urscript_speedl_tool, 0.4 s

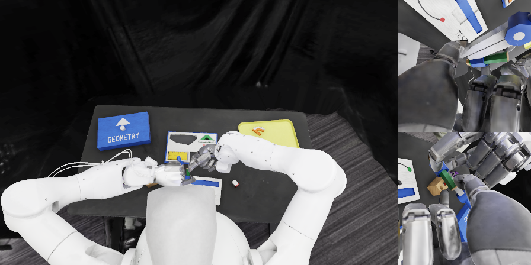R -38 950 284, -70 38 -61, -6 -87 -48, 21, tips -43 -82 197, -42 -109 196, -22 -77 99, -3 -78 93, 16 -85 82. L -60 971 253, 43 85 32, 89 -46 4, 36, tips -50 71 198, -51 117 198, -28 75 100, -8 77 94, 9 86 86. Camera 1154, 0 90 43, 100 0 0

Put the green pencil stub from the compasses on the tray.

speedl(in_tool([0.002, -0.001, 0.012, 0.00, 0.00, 0.00]), a=5) # right
rq_move(200) # right
set_thumb([0.000, 0.000, 0.000]) # right
set_index([0.000, 0.000, 0.000]) # right
set_middle([0.000, 0.000, 0.000]) # right
set_ring([0.000, 0.000, 0.000]) # right
set_little([0.000, 0.000, 0.000]) # right
speedl(in_tool([0.000, 0.000, 0.000, 0.00, 0.00, 0.00]), a=5) # left
rq_move(175) # left
set_thumb([0.000, 0.000, 0.000]) # left
set_index([0.000, 0.000, 0.000]) # left
set_middle([0.000, 0.000, 0.000]) # left
set_ring([0.000, 0.000, 0.000]) # left
set_little([0.000, 0.000, 0.000]) # left
